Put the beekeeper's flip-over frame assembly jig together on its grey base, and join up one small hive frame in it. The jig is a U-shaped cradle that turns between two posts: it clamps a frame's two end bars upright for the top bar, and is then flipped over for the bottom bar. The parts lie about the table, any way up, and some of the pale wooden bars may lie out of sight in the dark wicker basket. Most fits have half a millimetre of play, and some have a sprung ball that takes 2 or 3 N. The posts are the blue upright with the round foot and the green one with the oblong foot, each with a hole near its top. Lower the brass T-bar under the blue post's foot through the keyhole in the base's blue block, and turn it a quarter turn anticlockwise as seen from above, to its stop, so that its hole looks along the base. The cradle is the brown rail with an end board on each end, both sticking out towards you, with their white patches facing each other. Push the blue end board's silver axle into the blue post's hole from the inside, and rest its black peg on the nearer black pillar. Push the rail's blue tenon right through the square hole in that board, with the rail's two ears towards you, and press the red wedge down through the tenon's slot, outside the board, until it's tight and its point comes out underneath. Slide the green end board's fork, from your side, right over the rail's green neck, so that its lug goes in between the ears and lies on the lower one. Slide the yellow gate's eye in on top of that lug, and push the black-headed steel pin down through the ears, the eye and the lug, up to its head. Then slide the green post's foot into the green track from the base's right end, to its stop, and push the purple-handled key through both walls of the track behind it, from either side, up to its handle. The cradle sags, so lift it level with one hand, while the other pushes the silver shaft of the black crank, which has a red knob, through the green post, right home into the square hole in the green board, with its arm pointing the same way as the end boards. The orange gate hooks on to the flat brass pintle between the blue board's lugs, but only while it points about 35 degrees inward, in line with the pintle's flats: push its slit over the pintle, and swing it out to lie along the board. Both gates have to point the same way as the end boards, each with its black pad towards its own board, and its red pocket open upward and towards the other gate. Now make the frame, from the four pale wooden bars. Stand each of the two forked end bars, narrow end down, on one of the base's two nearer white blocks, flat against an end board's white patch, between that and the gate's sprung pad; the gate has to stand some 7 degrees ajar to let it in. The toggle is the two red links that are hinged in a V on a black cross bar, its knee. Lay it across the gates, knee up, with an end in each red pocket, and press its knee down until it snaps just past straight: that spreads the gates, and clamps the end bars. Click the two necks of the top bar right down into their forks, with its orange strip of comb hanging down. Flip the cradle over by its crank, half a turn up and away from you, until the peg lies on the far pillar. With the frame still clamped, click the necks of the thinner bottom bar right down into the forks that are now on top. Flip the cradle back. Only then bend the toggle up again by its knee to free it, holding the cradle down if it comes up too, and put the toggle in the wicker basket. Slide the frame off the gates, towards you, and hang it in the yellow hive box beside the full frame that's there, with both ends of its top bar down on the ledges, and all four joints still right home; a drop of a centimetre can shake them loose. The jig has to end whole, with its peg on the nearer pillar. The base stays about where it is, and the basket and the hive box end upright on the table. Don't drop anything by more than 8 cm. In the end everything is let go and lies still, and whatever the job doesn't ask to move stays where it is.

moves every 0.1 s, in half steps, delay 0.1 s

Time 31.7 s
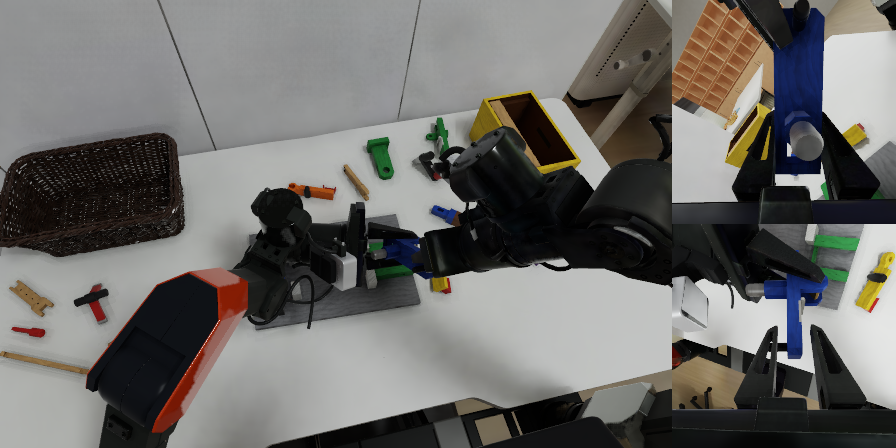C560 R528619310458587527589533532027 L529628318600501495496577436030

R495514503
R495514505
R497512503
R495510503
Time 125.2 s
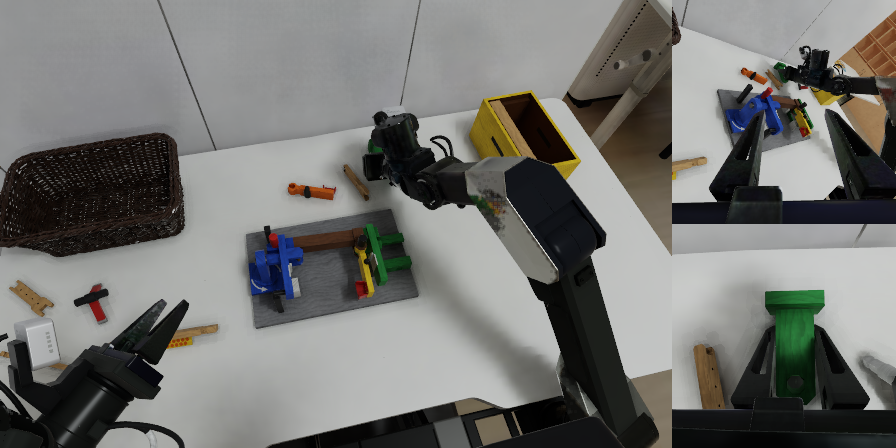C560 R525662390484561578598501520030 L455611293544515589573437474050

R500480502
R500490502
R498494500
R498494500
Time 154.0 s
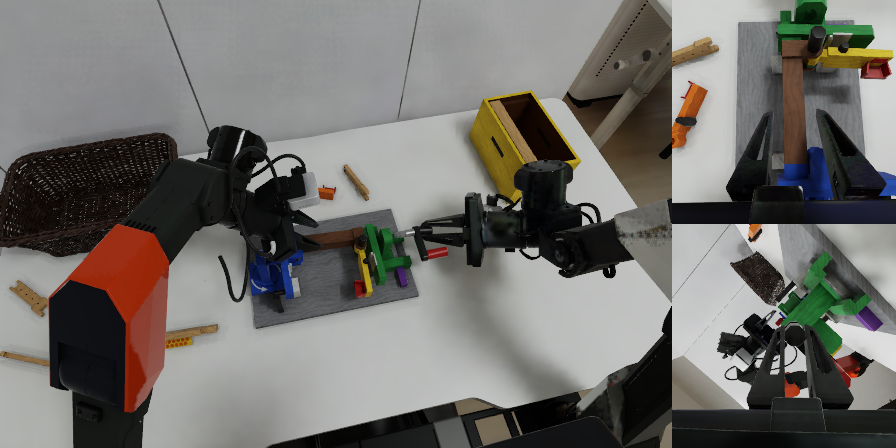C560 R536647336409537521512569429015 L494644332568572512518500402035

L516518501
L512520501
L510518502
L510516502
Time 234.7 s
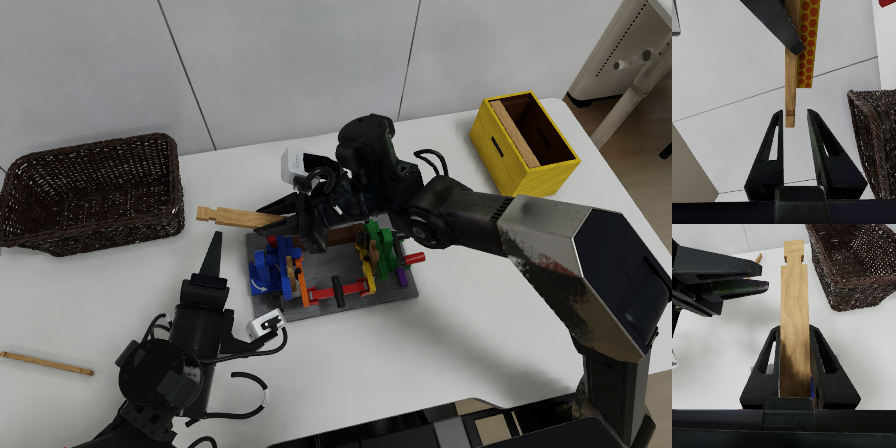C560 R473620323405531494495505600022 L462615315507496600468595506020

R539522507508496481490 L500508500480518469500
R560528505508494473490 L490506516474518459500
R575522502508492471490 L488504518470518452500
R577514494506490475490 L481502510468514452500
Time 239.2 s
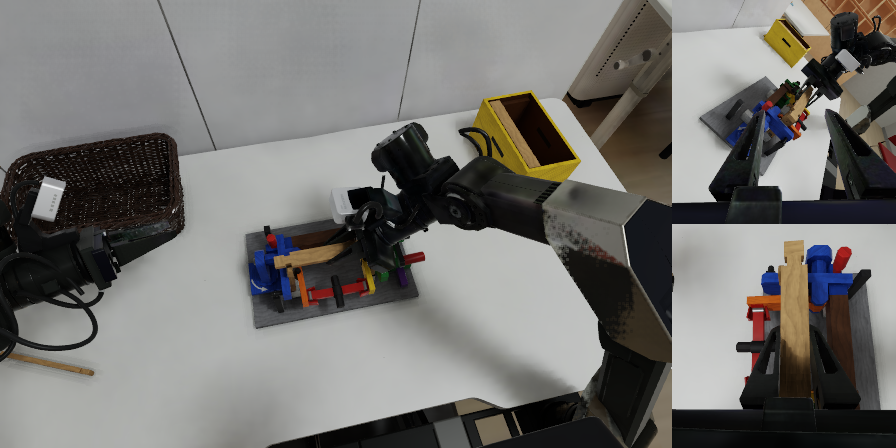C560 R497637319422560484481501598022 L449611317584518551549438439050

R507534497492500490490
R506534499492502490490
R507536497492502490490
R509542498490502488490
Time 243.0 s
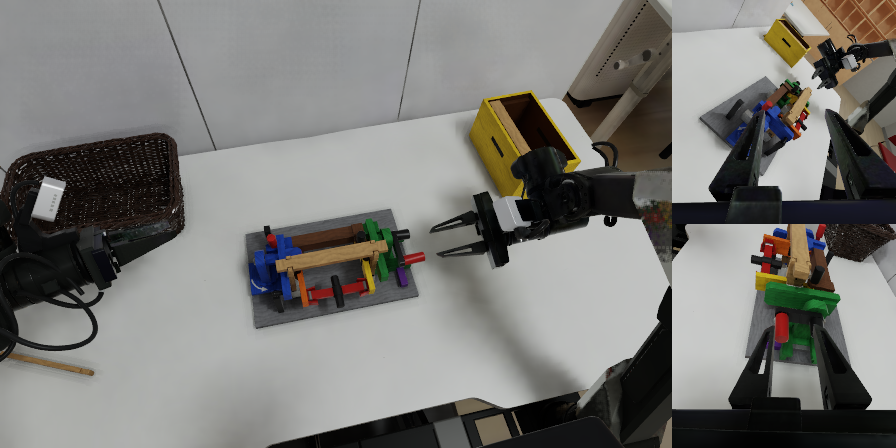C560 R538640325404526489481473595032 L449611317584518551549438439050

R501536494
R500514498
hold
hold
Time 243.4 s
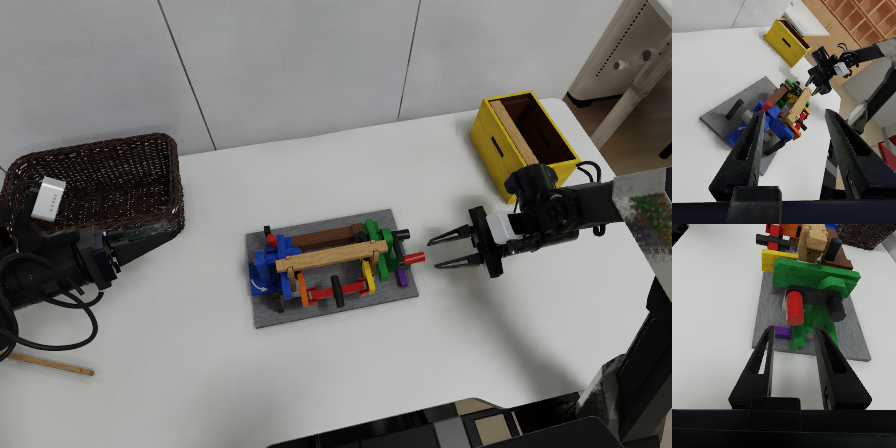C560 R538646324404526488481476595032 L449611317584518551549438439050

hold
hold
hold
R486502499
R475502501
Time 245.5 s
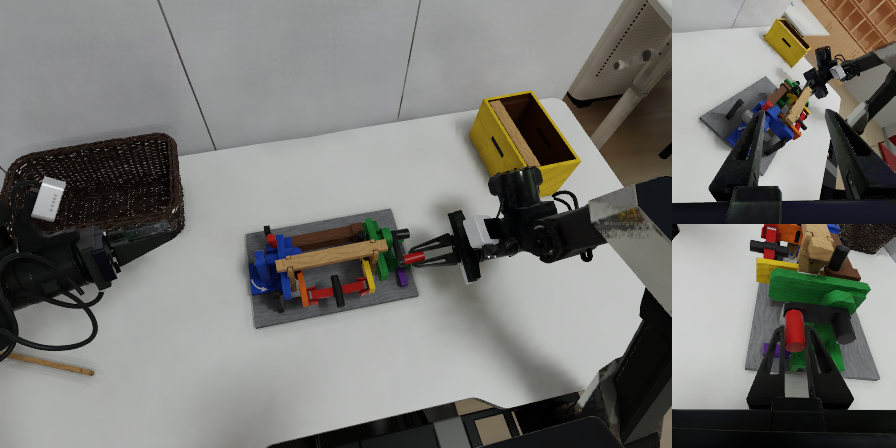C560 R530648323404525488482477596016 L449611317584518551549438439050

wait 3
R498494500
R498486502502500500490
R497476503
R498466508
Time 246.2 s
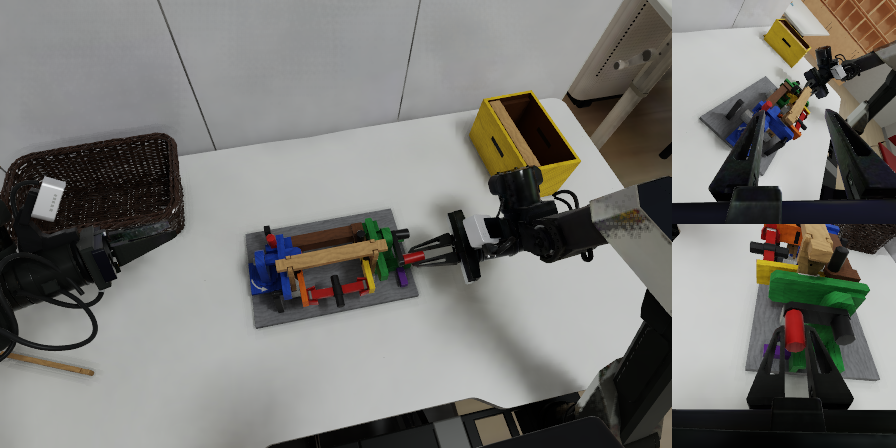C560 R530647323404525488482477596016 L449611317584518551549438439050

R497458516
R497454524
R495458534
R493466539
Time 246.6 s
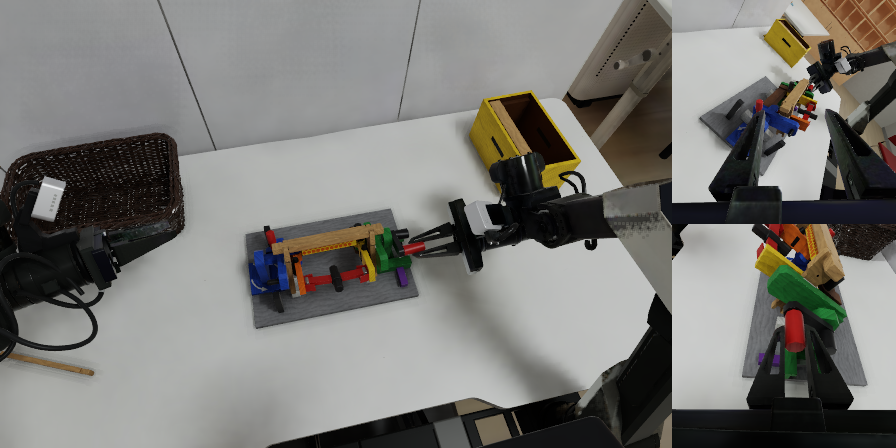C560 R530641325404525487481478596016 L449611317584518551549438439050

R492478545
R492488545
R494498548
R494508546
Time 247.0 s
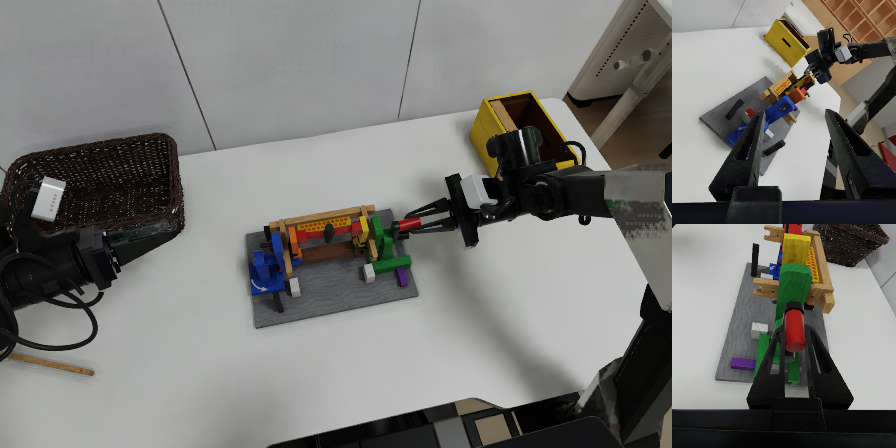C560 R528636333404525488482475595015 L449611317584518551549438439050

R495518542
R494524538
R495528532
R497528524
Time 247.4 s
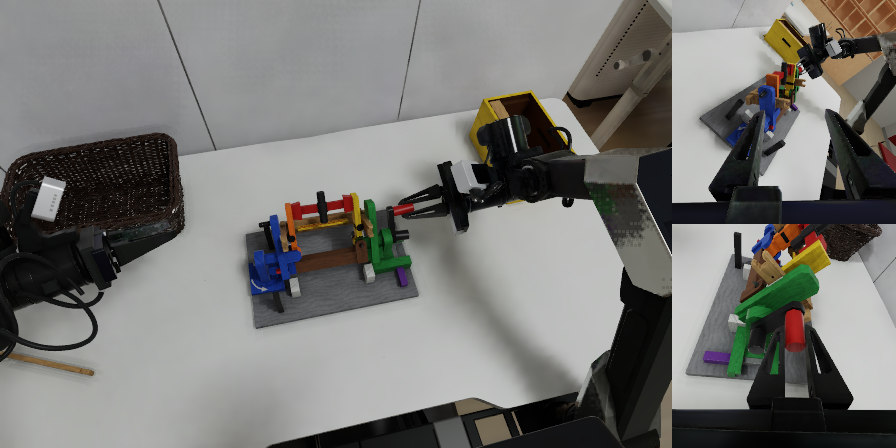C560 R527639341404526489482475595015 L449611317584518551549438439050

R499518514
R498516508
R498516508
R501516506
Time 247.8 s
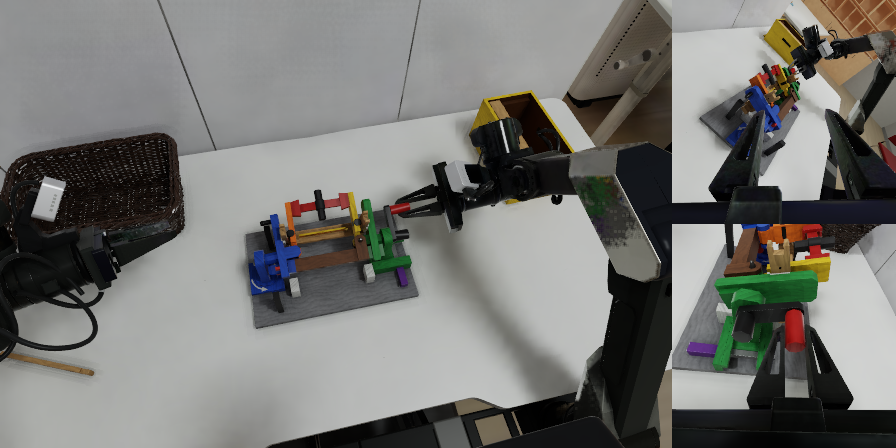C560 R526644344404526489482475595015 L449611317584518551549438439050

R501516504
R501516504
R500514502
R500512502
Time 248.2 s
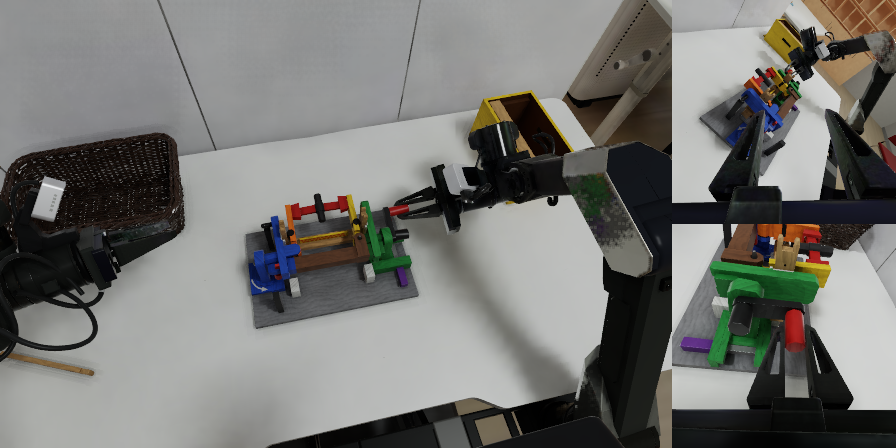C560 R526646344404525489482475595015 L449611317584518551549438439050

R502514500
R502512500
R502508502
R502508502
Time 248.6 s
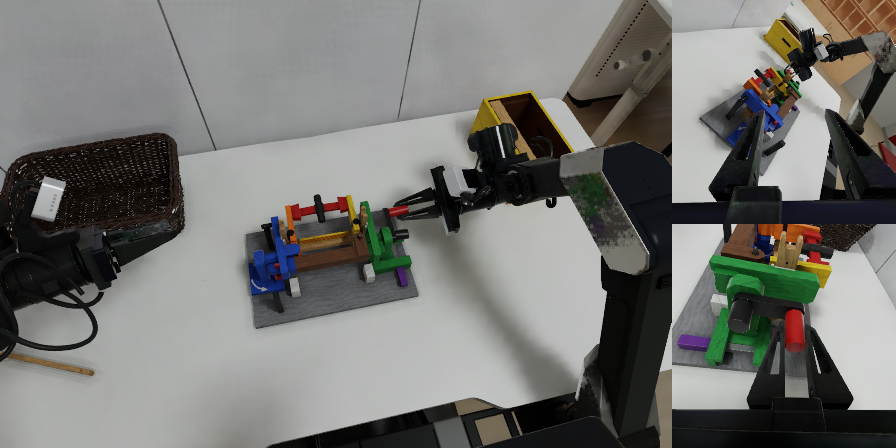C560 R526647345404524488482474595015 L449611317584518551549438439050

R502508500
R502508500
R502506502
R500506500
R500506500
R500504500
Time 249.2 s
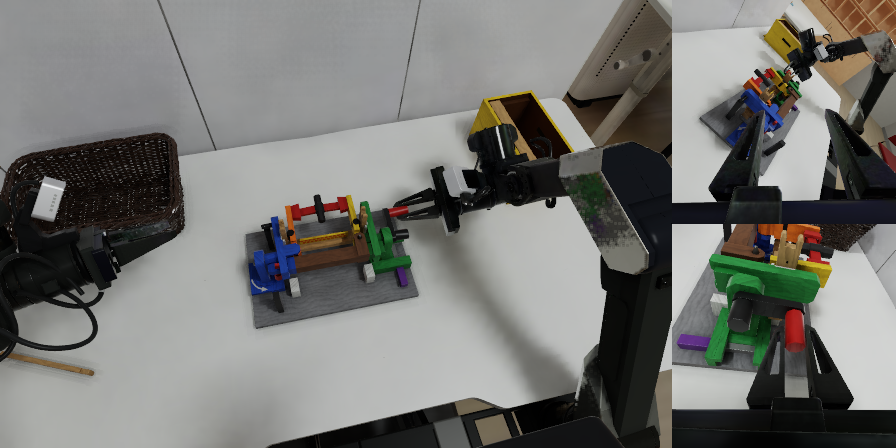C560 R526647345404524488482474595016 L449611317584518551549438439050

hold
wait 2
R500504502498500498490
R496504501
R496506499
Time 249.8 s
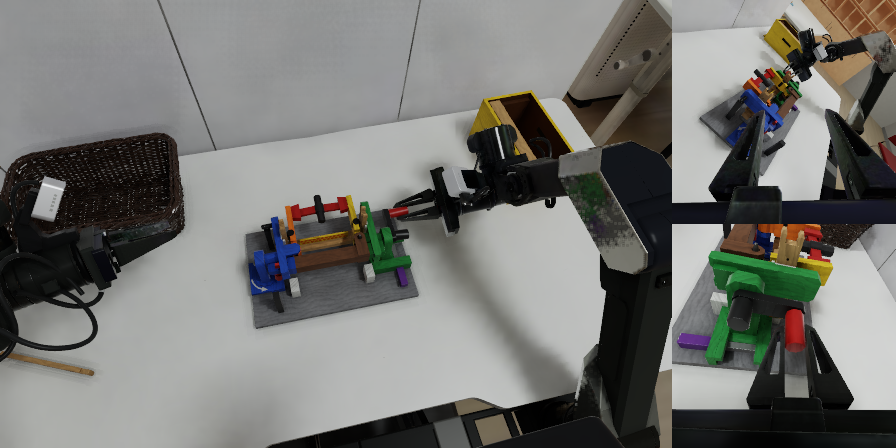C560 R526648345404525488482476595016 L449611317584518551549438439050

R498506500
R498506500
R498504500
R498504500
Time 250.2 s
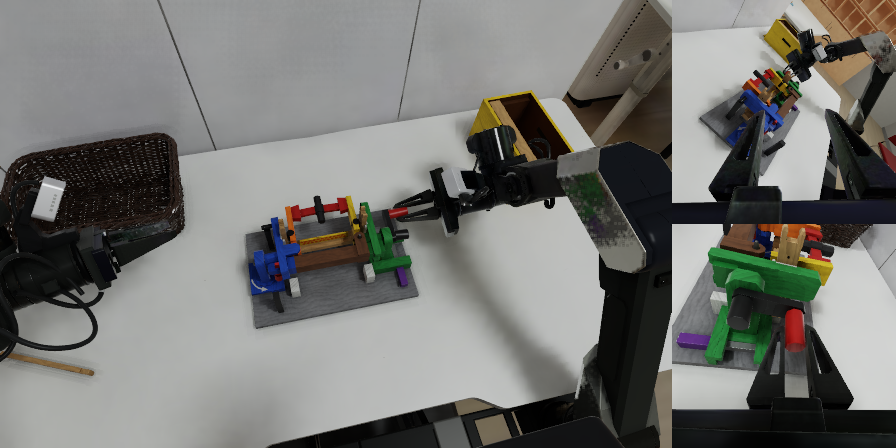C560 R526648345404525488482476595016 L449611317584518551549438439050

R498504500
R498502500
R498504500
R498504500
hold
L483516511485488501472
R498504500 L464534523471476502472
L445550529461466502483
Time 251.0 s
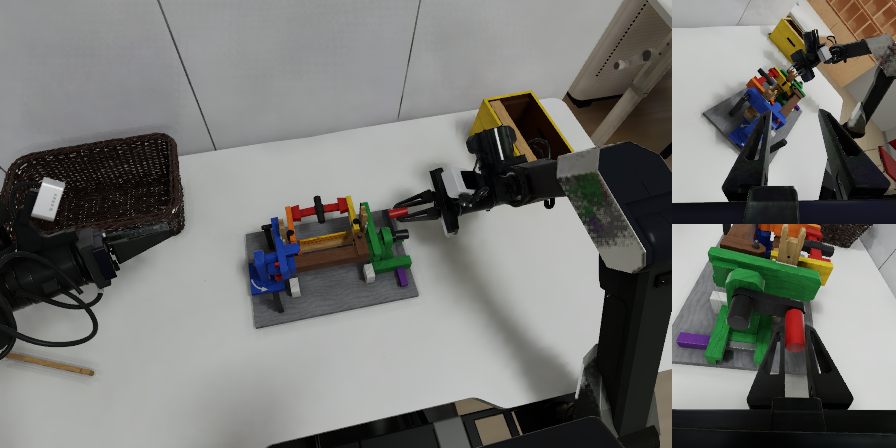C560 R526648345404525488482475595015 L447613318582522554553435446032

L435560527454462502500
L431564517450460503500
L428564511450458503500
L426564500450458503500
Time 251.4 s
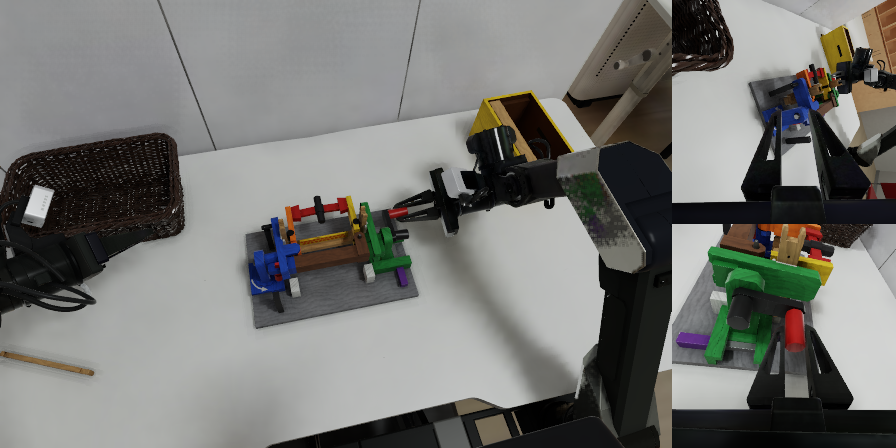C560 R526648345404525488482475595015 L434625322564543563564424486022

L426566492452458504500
L424564481452458506500
L424562473450458505500
L426556463452456506500
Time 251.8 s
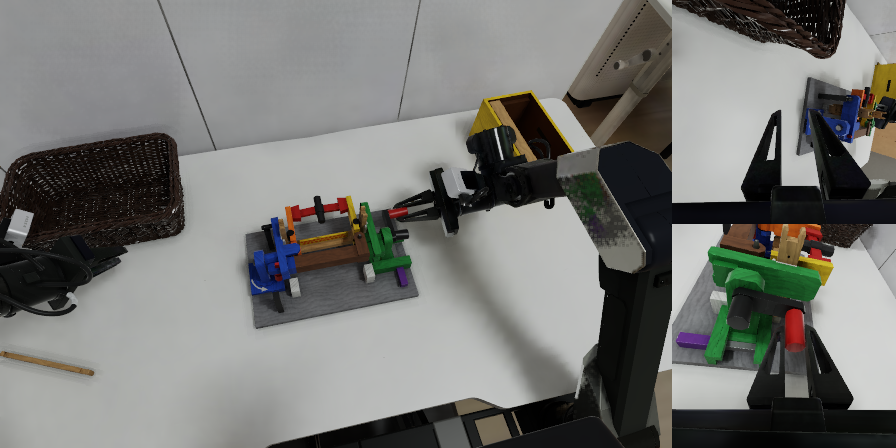C560 R526648345404525488482475595015 L419639320543568560564430533022

L426556455451458508500
L429550441451458508500
L430546437451458508500
L434538430451460510500
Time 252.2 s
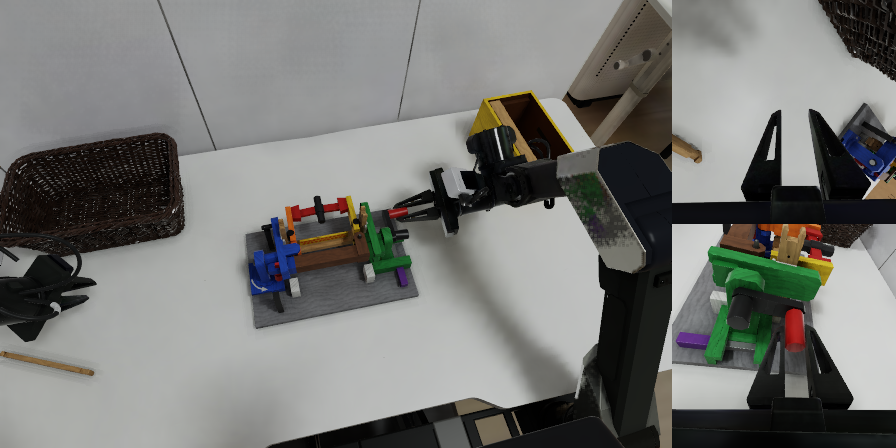C560 R526649345404525488482475595015 L404650309522588542550453573022

L437532425452462512500
L446522429459468511500
L455516433463472510500
L463508445469478510500
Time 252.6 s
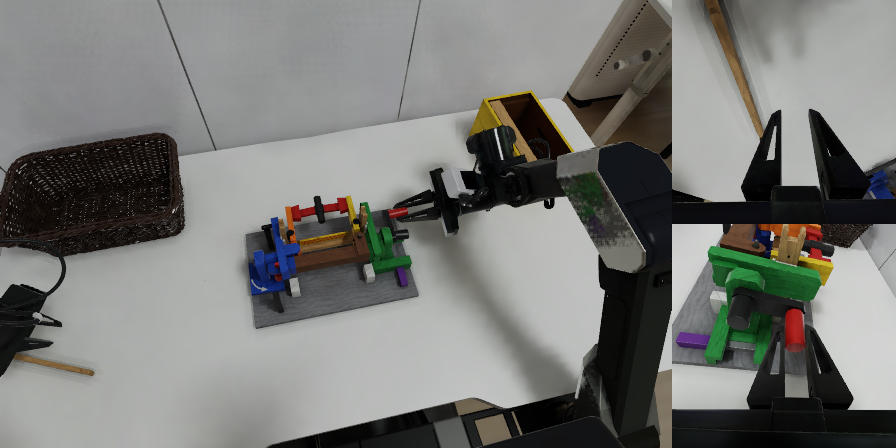C560 R526649345404525488482475595015 L392656295507599515531484594022

L471504455476482509500
L485502476487490505500
L495502493
hold
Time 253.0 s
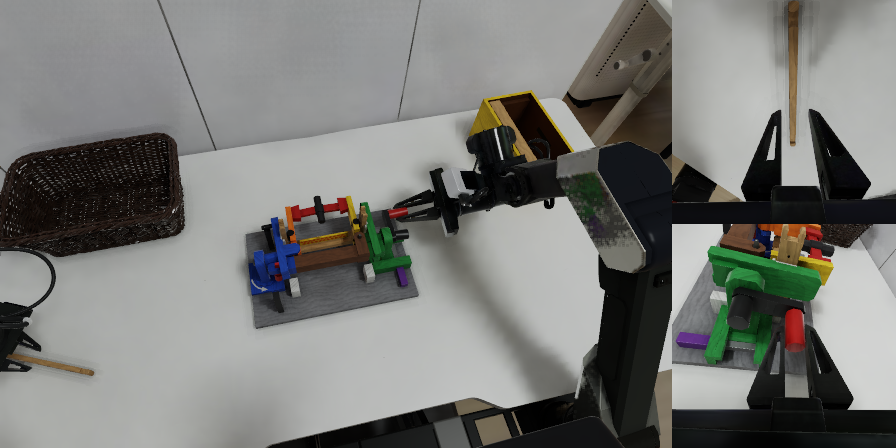C560 R526649345404525488482475595015 L388657287502600501522499598022

hold
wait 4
L500514500502498500500
L502530498
L503538497
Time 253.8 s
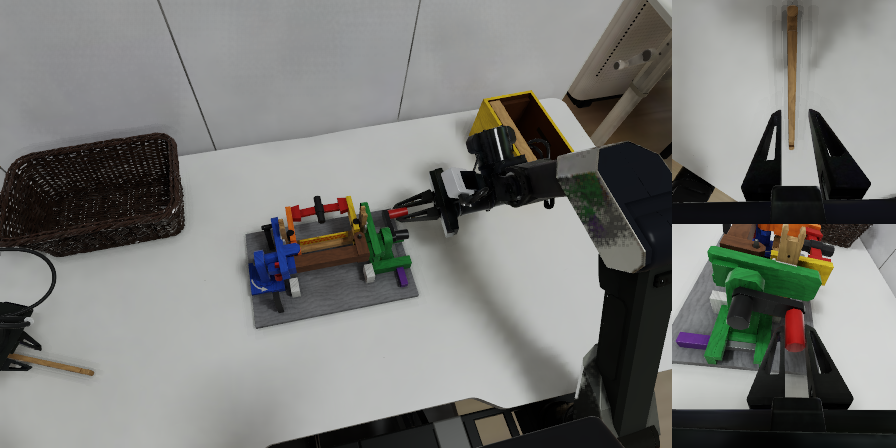C560 R526649345404525488482476595015 L387658288501600502521498598022

L503538497
L502530498
L503524497
L502514498500500500478
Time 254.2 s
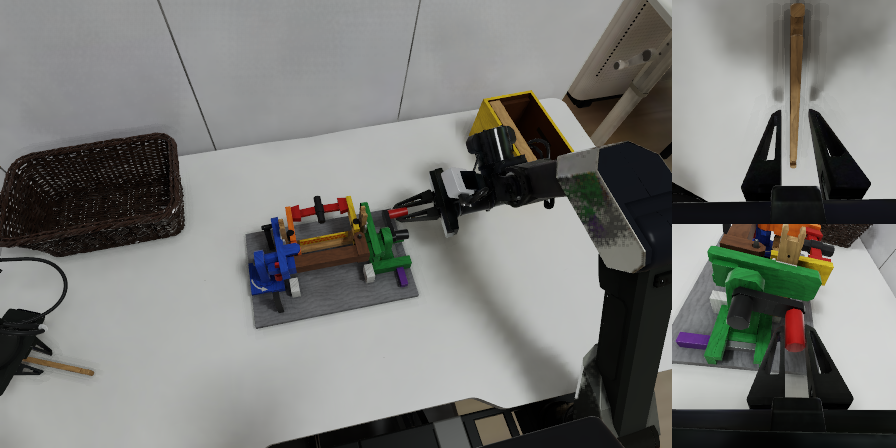C560 R526649345404525488482476595015 L387664287501600502521498598022

L502506498500500500478
L502502498500500500492
L500502498500500500495
L500502498500500500495
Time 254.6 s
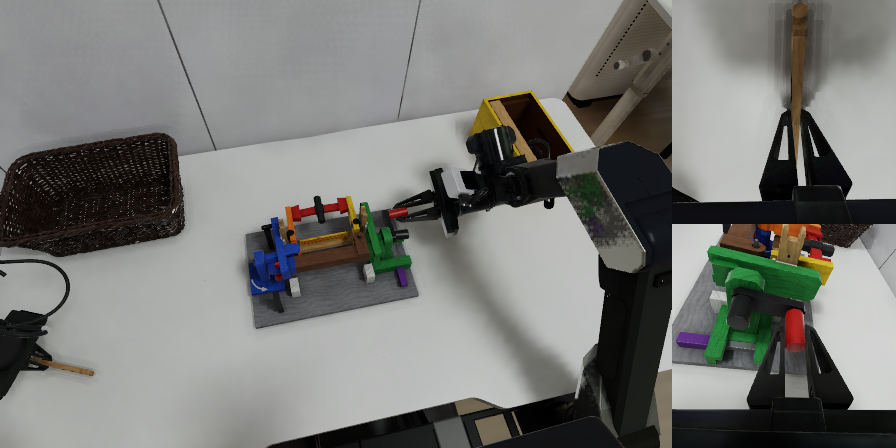C560 R526649345404525488482476595015 L387666287501600502521498598007

L502502498500500500495
L502488498
L500476498
L500466502
L497462505
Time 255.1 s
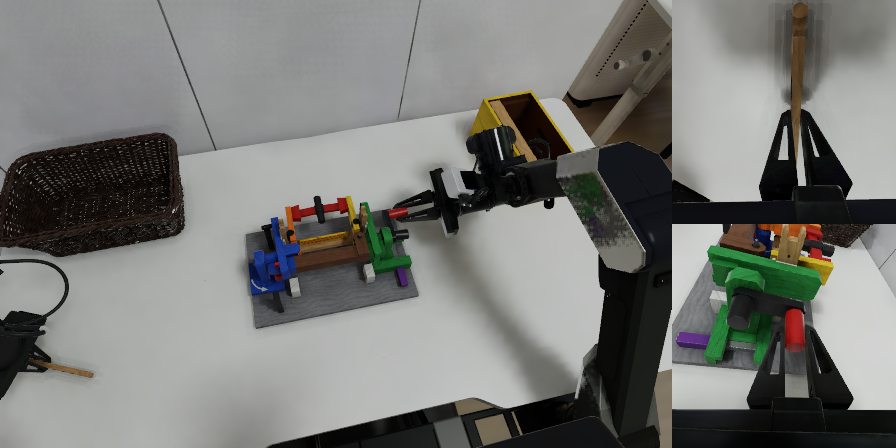C560 R526649345404525488482476595015 L388664287502600500521499598007

L499474506
L499486504
L500494502
L500494502
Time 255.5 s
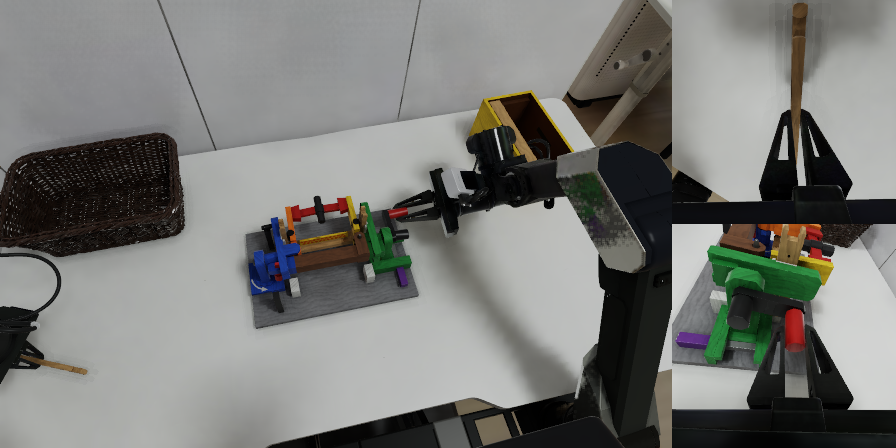C560 R526649345404525488482476595015 L388660287501600501520499598007

L500494502
L500494502
L500496502
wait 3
L505466495507500506495
L508432490512500509495
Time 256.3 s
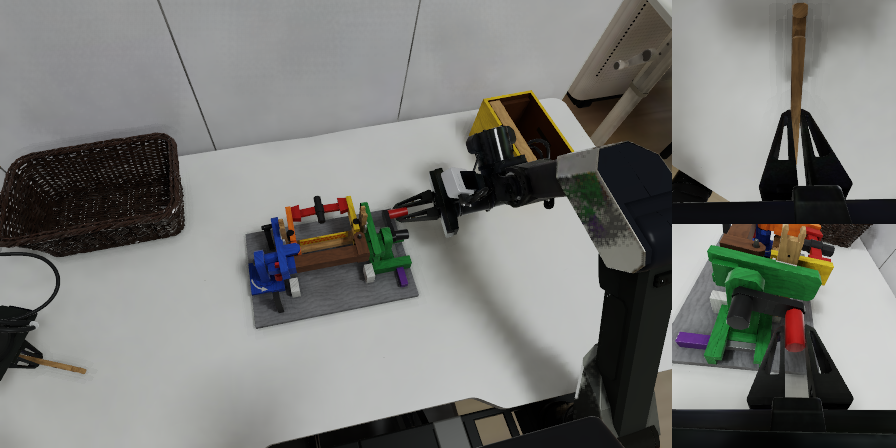C560 R526649345404525488482476595015 L388659287501600502520498598007

L515400481519500515495
L517392477523500517495
L520402500527502526495
L520414529531502536495
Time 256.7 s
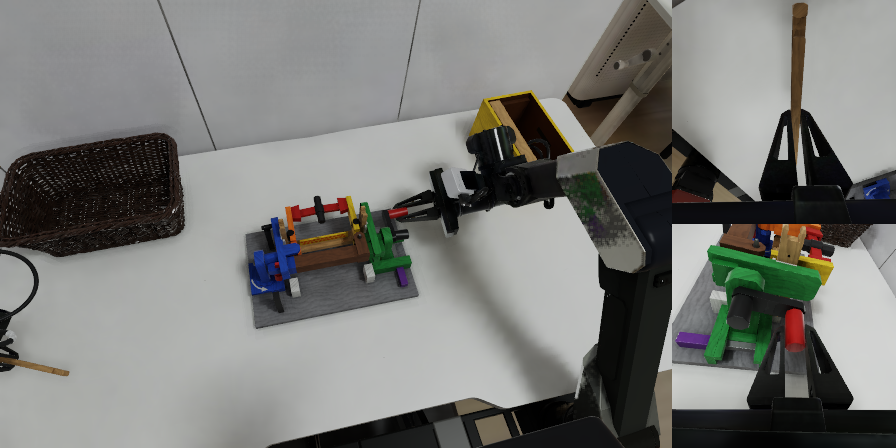C560 R526649345404525488482476595015 L390641283490599514521489597007

L526444579533506536495
L526472614533508536495
L540496626530508529495
L553506622530508523495
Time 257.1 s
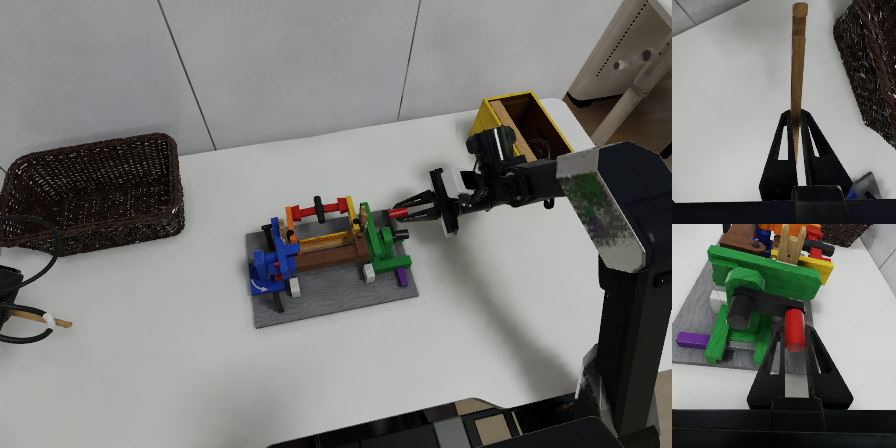C560 R526649345404525488482476595015 L394630300466586537527472592007

L569504616533508518495
L580502610533506516495
L593500596534506512495
L603500588538508506495
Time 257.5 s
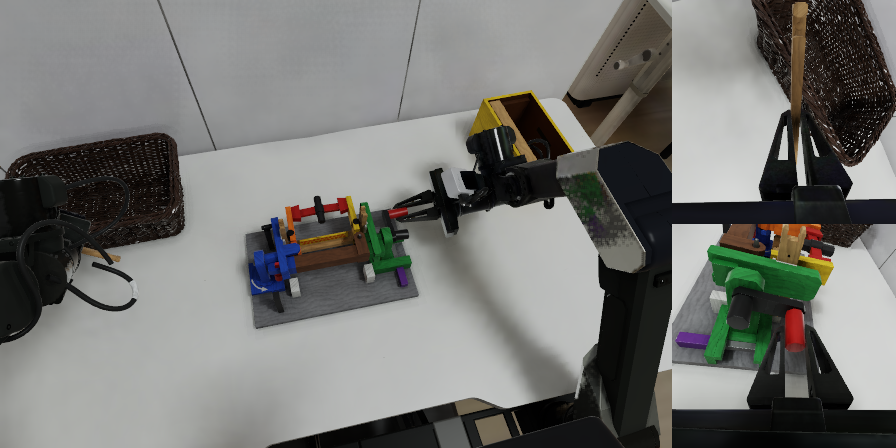C560 R526649345404525488482476595015 L406627323456569558534453582007

L608498569536508502495
L608498557535508500495
L619496545536508496495
L627496536539508492495
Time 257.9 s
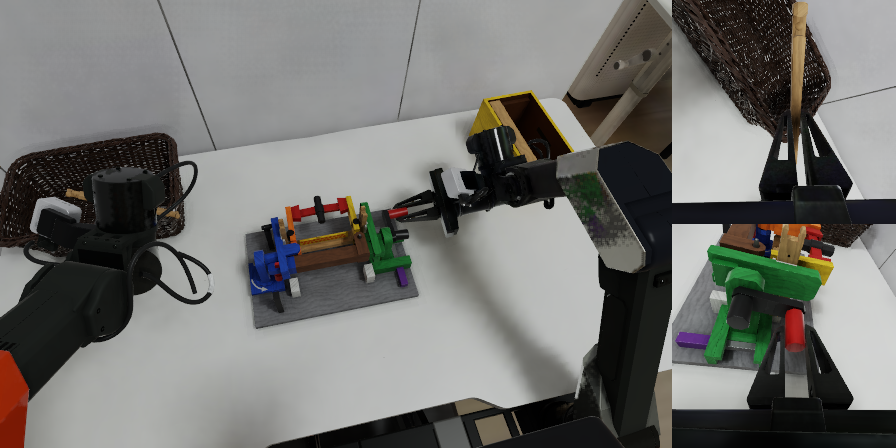C560 R526649345404525488482476595015 L427624336457549576536433564007

L635496521539510488495
L635496509538510486495
L635496493537510482495
L635498481536510477495
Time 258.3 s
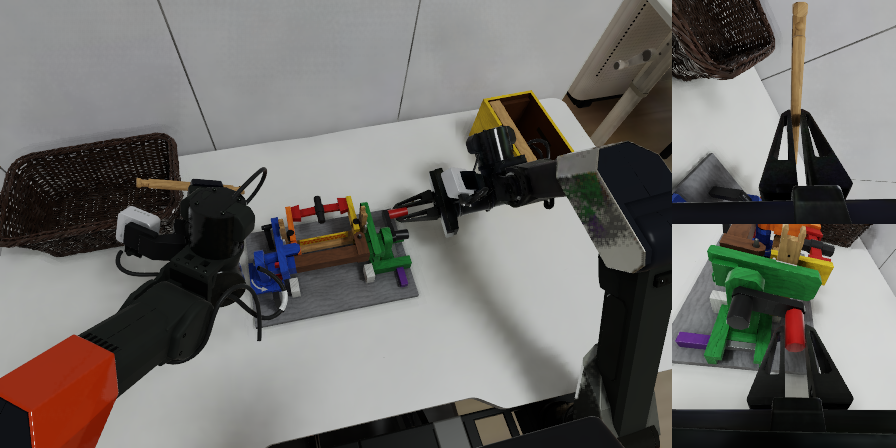C560 R526649345404525488482476595015 L452620340464528589531413539007

L631500465535512473495
L629502455533514470495
L619510453529512470495
L614518456527512469495
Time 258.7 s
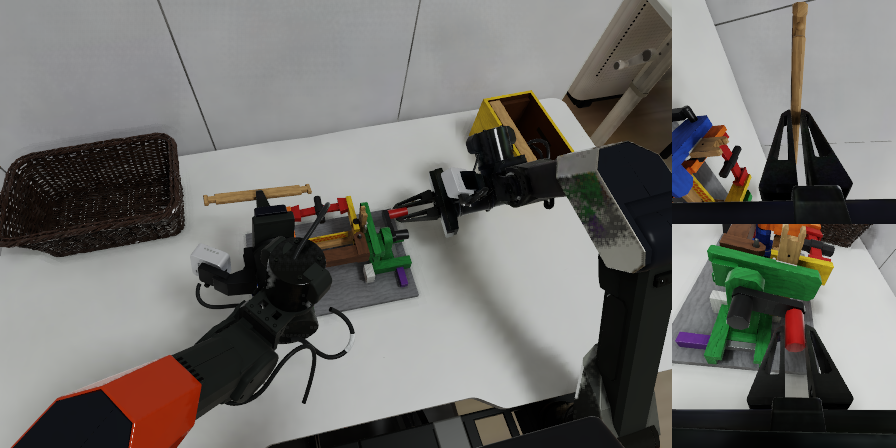C560 R526649345404525488482476595015 L476618333473509596512402513007

L592542494517510479495
L574562529506508491495
L540566542
L521558533
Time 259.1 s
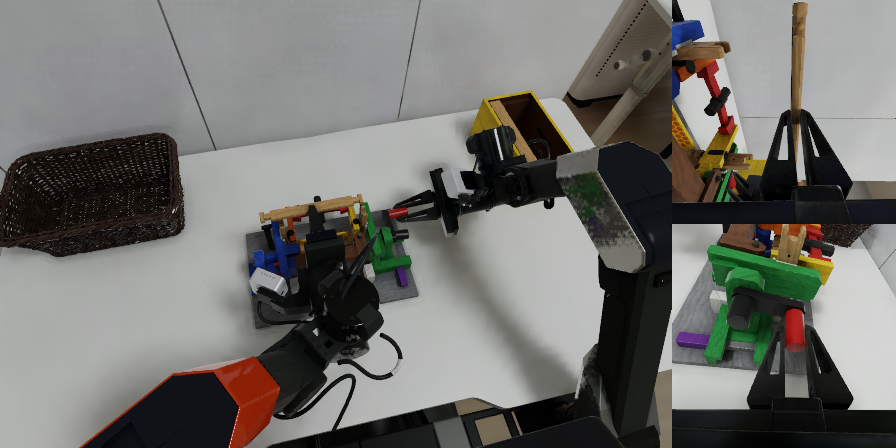C560 R526649345404525488482476595015 L493624333479502598500400502007

L506542518
L500532508
L497520503
L497514503
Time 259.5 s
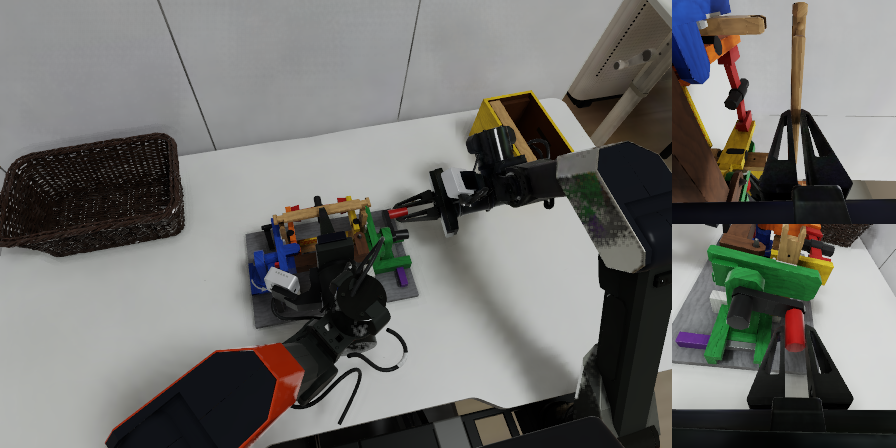C560 R526649345404525488482476595015 L495631336480501598499400501007

L497508503
L498508502
L496508501
L498506502
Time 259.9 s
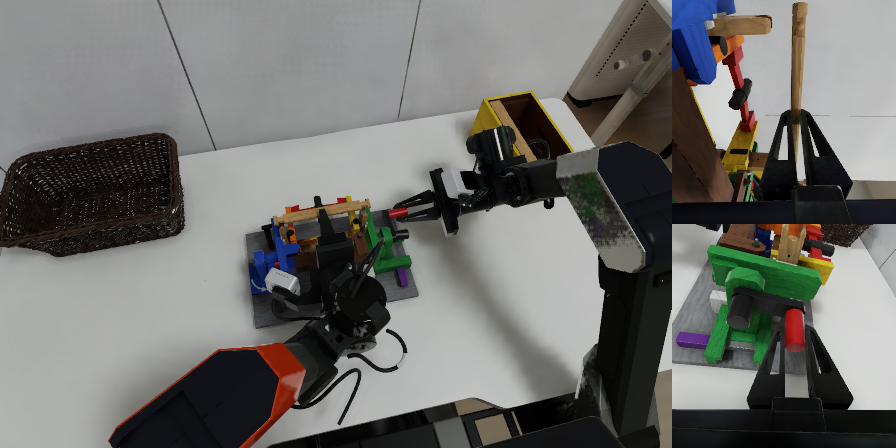C560 R526649345404525488482476595015 L496631336480501598499400501007

L498506502
L498504502
L498502502
hold
